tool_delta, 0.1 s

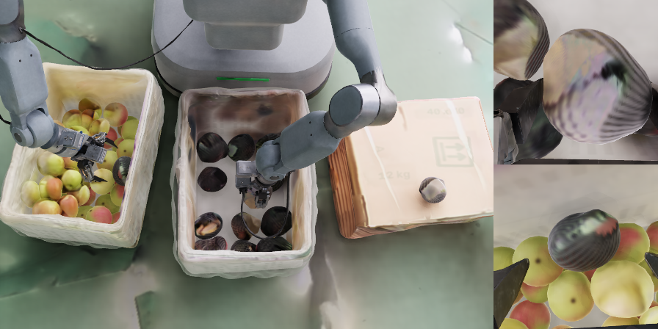R -357 1720 620, 52 86 -2, -26 13 -96, 101. L 65 1830 568, -12 99 -1, -2 1 100, 76. Camera 1924, 2 94 34, 100 -2 0

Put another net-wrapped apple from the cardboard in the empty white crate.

R498496504499500503501 L499500503500500500459
